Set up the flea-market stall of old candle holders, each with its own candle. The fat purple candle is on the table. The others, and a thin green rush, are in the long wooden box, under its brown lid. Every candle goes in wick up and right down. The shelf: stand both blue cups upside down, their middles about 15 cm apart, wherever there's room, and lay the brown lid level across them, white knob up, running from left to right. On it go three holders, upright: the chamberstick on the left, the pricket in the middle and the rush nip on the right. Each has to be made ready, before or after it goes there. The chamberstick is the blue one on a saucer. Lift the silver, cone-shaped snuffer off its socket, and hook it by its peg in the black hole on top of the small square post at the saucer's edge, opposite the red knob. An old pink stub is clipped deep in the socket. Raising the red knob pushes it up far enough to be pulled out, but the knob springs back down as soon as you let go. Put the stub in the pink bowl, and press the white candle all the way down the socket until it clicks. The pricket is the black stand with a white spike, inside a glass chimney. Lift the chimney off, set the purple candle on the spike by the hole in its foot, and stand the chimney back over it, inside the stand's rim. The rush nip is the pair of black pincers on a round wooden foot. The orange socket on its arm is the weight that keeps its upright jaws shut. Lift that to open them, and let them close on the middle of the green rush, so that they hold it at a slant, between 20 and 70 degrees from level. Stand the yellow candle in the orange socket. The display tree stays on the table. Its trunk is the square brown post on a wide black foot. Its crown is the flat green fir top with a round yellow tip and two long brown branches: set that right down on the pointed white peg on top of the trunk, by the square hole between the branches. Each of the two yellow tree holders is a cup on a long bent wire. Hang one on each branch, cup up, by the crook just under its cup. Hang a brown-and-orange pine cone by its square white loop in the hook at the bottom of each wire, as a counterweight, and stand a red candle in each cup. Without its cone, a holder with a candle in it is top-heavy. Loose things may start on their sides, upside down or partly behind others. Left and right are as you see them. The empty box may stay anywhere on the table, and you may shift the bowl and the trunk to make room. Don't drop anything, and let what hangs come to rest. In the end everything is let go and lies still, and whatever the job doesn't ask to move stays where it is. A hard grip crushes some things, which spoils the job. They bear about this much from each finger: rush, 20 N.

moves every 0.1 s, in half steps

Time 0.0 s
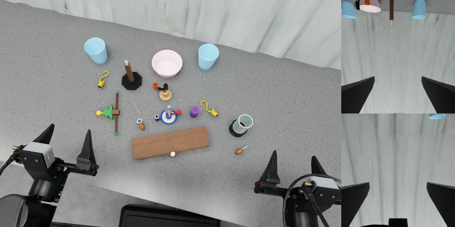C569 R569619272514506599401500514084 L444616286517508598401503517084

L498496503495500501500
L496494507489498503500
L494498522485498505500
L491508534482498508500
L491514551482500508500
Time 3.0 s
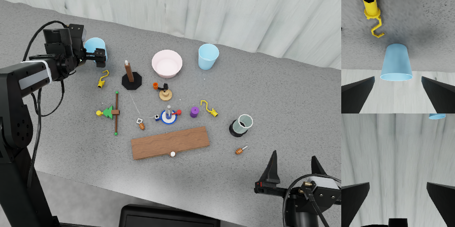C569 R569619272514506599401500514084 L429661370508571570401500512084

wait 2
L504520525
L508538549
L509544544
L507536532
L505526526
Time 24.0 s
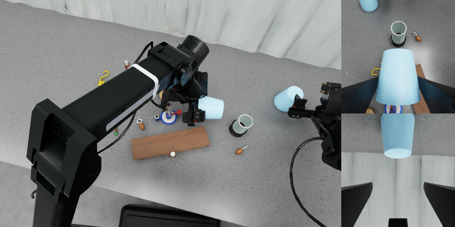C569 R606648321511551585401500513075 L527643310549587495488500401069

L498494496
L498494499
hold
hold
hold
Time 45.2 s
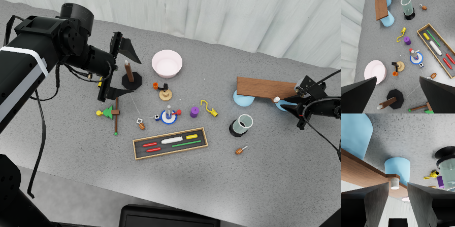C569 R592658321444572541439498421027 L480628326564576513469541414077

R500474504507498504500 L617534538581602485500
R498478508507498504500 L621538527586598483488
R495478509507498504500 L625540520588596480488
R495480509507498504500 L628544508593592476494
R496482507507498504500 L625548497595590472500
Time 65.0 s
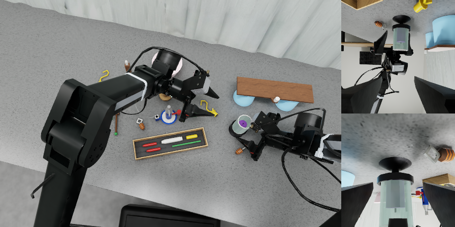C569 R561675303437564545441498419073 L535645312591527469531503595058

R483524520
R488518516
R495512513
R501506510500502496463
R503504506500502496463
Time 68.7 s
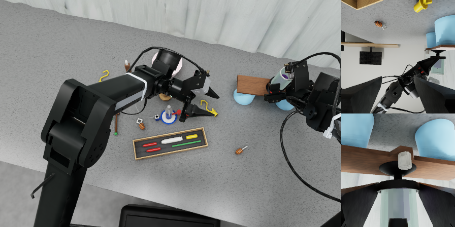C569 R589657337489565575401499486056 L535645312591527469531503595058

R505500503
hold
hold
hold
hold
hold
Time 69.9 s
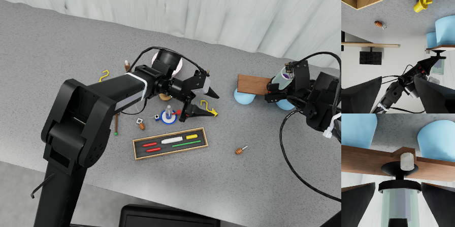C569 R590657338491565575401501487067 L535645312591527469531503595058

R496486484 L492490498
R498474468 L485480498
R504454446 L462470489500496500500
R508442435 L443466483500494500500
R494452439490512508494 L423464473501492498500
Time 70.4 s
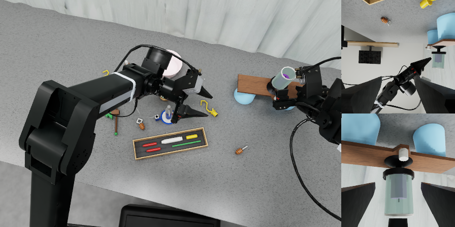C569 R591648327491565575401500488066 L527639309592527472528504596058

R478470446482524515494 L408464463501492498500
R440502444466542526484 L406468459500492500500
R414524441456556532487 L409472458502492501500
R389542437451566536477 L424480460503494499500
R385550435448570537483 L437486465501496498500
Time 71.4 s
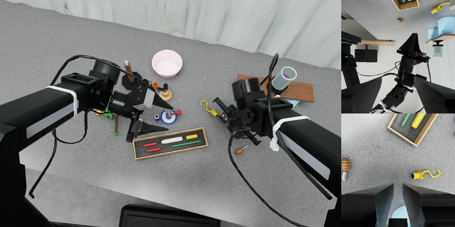C569 R542664302494598520437481575013 L501630297594527480520502598058

R392558446454566531500
R408552455459560527500
R424546463462552522500
R449538472469542517500
R466532478474534513500
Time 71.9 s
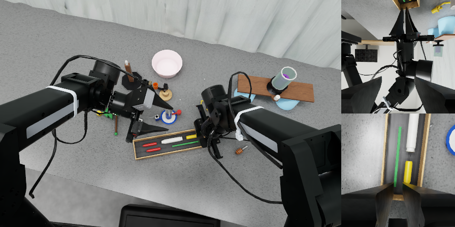C569 R523675295478598497474497597013 L501630297594527480520502598058

R484518488484520507500
R494504494494510503500
R500498496
R503498495
R504498493
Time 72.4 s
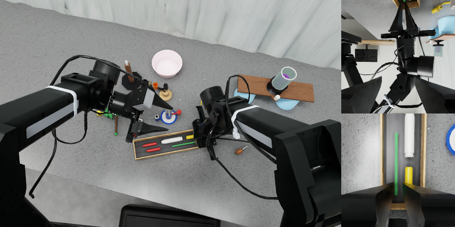C569 R521677294475597495480500598013 L501630297594527480520502598058

R504498493
R504498493
R503500495
hold
hold
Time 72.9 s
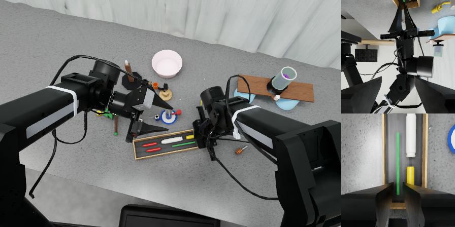C569 R522677294476597495481501598013 L501630297594527480520502598058

hold
R498506499
R497512498
R496520500
R493524500
R493522500
R493518500
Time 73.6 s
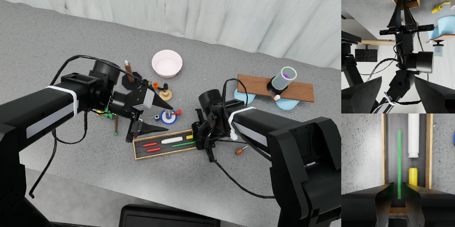C569 R521681293476597494481501598013 L501630297594527480520502598058

R495512501501498498493
R496506502501498498493
R496504502
R497504501
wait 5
L493508512501492505500
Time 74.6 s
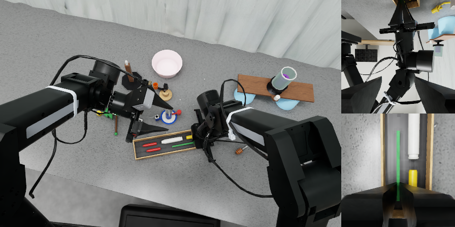C569 R521681293477597494481501598004 L500630297594527480520503598058

L488514525503488511500
R501488498 L486540547505480515493
R501474498 L485564558503476515493
R497446505 L483590576504470514488
R497422512 L479602587504466514491
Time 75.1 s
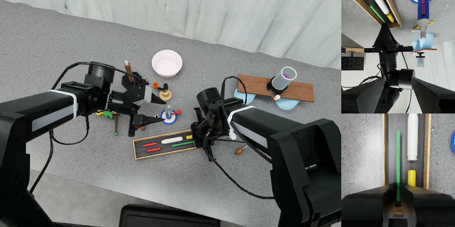C569 R520676294477597494480501598004 L497643308593536497503502600046

R482414547509490512500 L476598593506462510488
R471420573516478523500 L474592592508458507492
R460428592540452542500 L472580588508456502489
R459434599560432556500 L469568584508456498493
R456442599578424557500 L467552576508454491500
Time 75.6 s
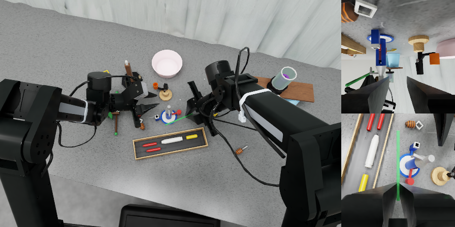C569 R512661313450586508457467584004 L490663327589538527472497596031

R456444599590424553500 L465544568507454488500
R457448593597426545500 L469528556507458483500
R460450588600430542500 L470516547508460482500
R468454579602438536500 L479506536508464482500
R471458569602444532500 L485502530507468481500
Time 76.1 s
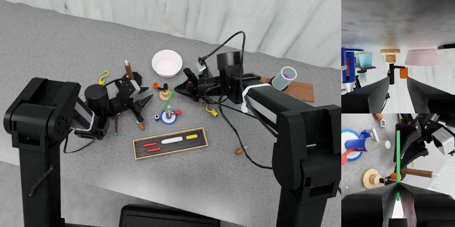C569 R503655332417551522450414512004 L483669337580525554444498583031

R476464560602448527500 L495500525506476482500
R478468554603450526500 L502500520504480486500
R486478540592460521500 L503500511502488492500
R491484527580466517500 L500502504502492497500
R498492515556478512500 L496504502
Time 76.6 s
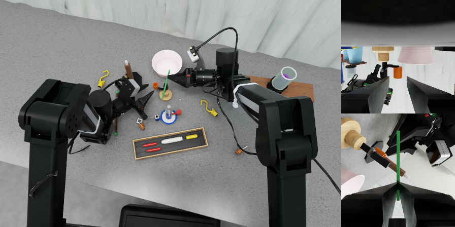C569 R499656342404524518470422444004 L484669340577518562437500578031

R503500506534486509500 L496506502
R505496503518494506500 L497506501
R505488503511496504500 L497506501
R505482503508498502500
R505484503505498503500
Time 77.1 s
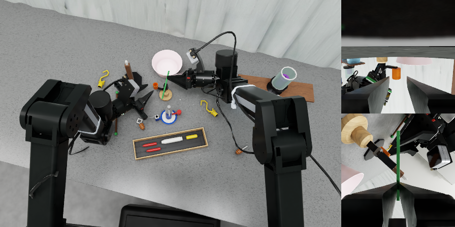C569 R498657342403520517474427437004 L483669340575518563436500577031

R505484503505498503500
R506484501505498503500
R505486503505498503500
R503488502
R502492501
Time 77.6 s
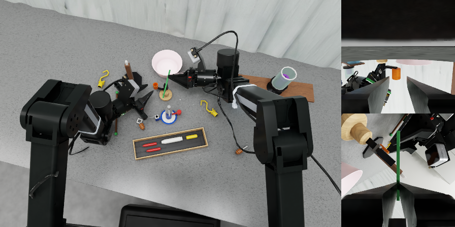C569 R499656343403519516475428436004 L483670340575518563436500577031

R500494500
hold
hold
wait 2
L509502505
L519504511
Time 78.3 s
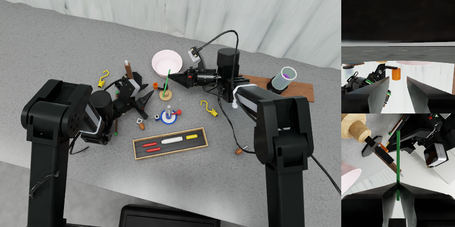C569 R499655343403518516476428435004 L485670341575517563436500577031

L522504513
L520506514
L514506513
L508506510
L505506507
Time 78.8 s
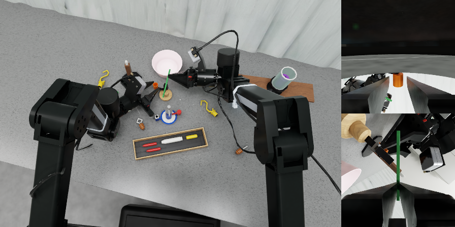C569 R499655343403518516476428435004 L489670344576517563436500577031

L506506506
L504506505
L503504502
L500502500498500499469
L500502500498500499469
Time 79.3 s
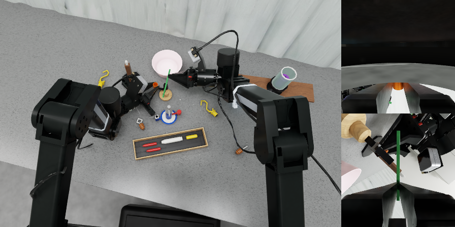C569 R499655343403518516476428435004 L490671344576517563436500577018

L500502500500500500483
L500500500500500500483
L500498500502500508483
L500496500506500517490
L497494501507500527490
L498492499511500532490
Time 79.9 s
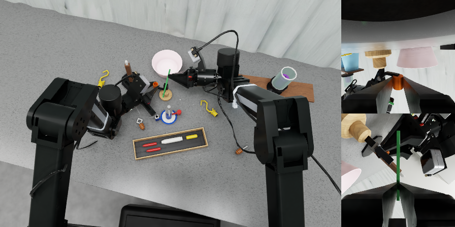C569 R499655343403518516476428435004 L490670344573523564436490576018

L500492500512500535490
L500492500512500535490
L500492500511500532490
L500494500510500527490
L499496502506500517490
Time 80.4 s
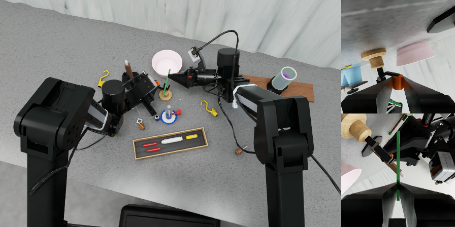C569 R499655343403518516476428435004 L490667344567534566441470575018

L499500502502500508490
hold
hold
hold
R502496501503500499500
R503490502507502500500
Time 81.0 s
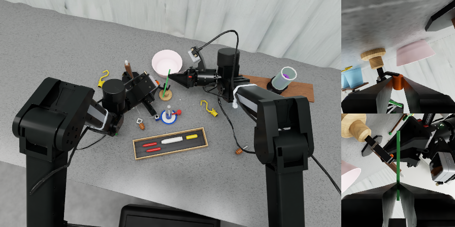C569 R499655343403518516476429434004 L490667344567535566442468575018

R502500501
R501512503
R499520502
R499526502
R499526502
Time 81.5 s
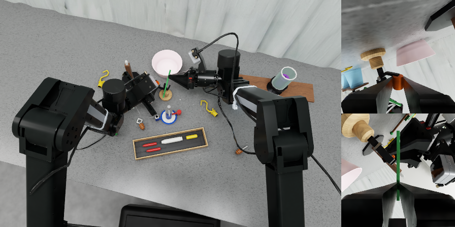C569 R499657343403517517476431432004 L490667344567535566442468575018

R501520503
R497516505
R497516505
R495516504
R496514502
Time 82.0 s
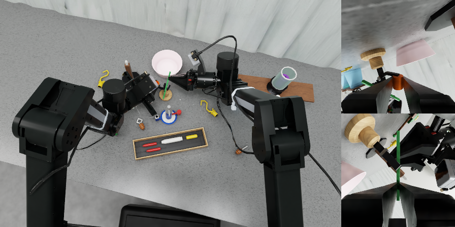C569 R499659343403517517476431432004 L490667344567535566442468575018

R496510502
R496508502
R496508502
R496508502
R496508502
R497506501
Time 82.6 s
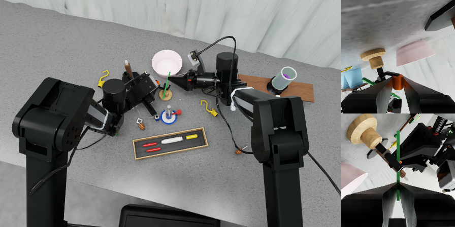C569 R499660343403518518475430433004 L490667344566535566442468575018

hold
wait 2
L498502499498500492490
L497504501495500485490
L500506500493500477490
L498508499490502473490
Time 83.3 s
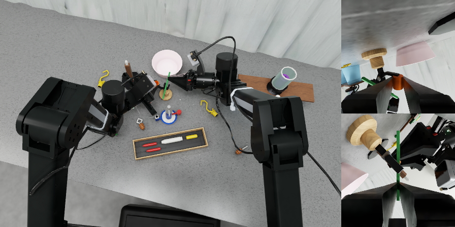C569 R499660343403518518475430433004 L490668345569531566439475575018

L499506497493502477490
L499504497493502484490
L499502497496502491514
L500500496499502495513
L500500496500502496510
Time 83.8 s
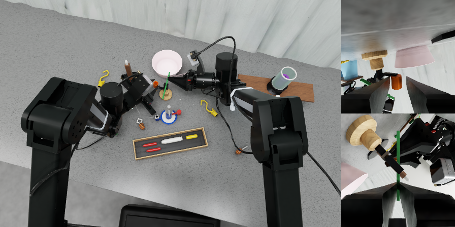C569 R499660343403518518475430433004 L489669345570528566436482575029

L506496494500506496500
L507496492500506496500
L506496494499506497500
L493492484
L479488476
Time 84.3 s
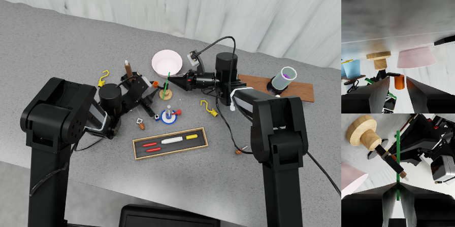C569 R499660343403518518475430433004 L488671342571529564437485576029

L465478468
L461462468508502498500
L478468482508502498500
L495478497508502498500
L505482503507502500500
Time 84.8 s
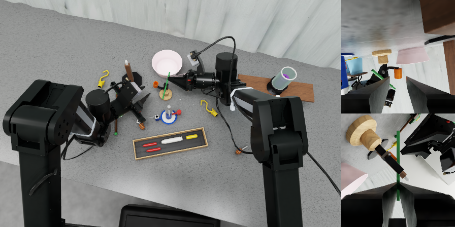C569 R499660343403518518475430433004 L481668337571529565436485576029

L505482503505502499500
L505484503
L505486503
L504490500
L503492499
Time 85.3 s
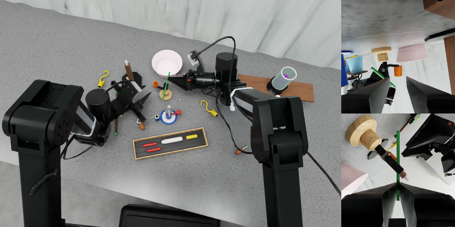C569 R499660343403518518475430433004 L482667337571527565437485576029

L502494501
hold
hold
hold
R500500500500500500509
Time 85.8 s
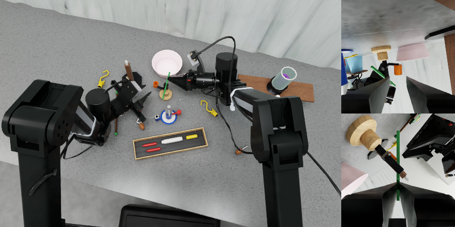C569 R499660343403518518475430433005 L482666338571527565437484576029

R500500500500500500509
R500500500500500500505
hold
R513498498 L499494497489498496506
R525496496 L499486495476494490506
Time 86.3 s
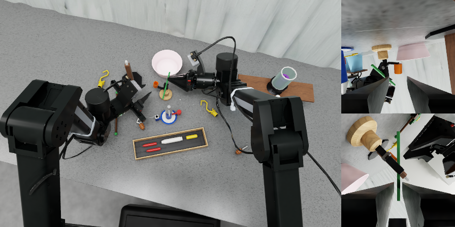C569 R500661343403518518475430434012 L482665337571528564436488576033

R546486492 L502482489454488484494
R557472489503502499500 L505484484438484480492
R563452491504508500500 L508486479423476478495
R562438492504510500500 L510488476413470479500
R551436495503510502500 L515490474407464480500
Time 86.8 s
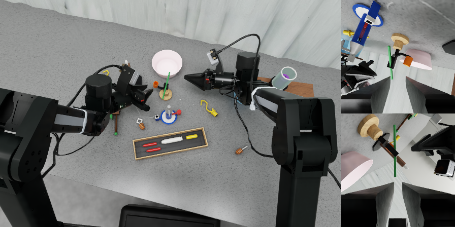C569 R514652341405519524470430435012 L485658334568548556427536558027

R544440496502508501500 L514494471406462482500
R531456495 L516498468406456487500
R525466494 L517498466406452491500
R513482494 L517496466406446498500
R505490496 L519498463406442503500
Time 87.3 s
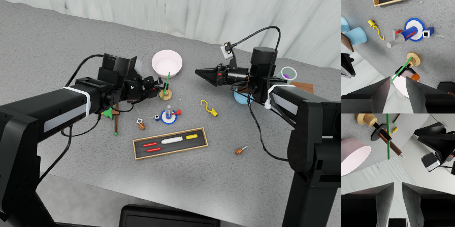C569 R520645341405519527468429437012 L491653328557574534423563493027

R499494497 L519500460408436511500
R498492499 L517506459408432515500
R498492499 L513516459414432524500
R498492499 L513518459420432530500
R498492499 L505522464435442532500
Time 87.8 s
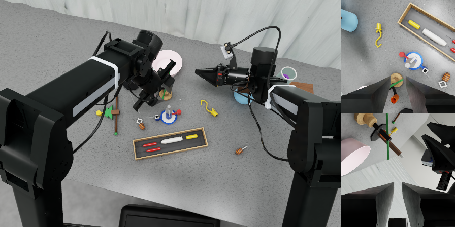C569 R520645341405518526469430436012 L499651321538593504438528426027

R498496499 L500524468448452530500
L494526478463464527500
L491526483472474523500
L486520487484486516500
L487514490491494511500
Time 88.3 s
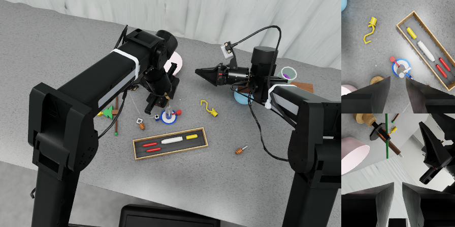C569 R520644341405518526469430436012 L500654319526596490454504411027

L490508494496498507500
L489508496496498507500
L489510496496498507500
L490510497497500505500
L493508496
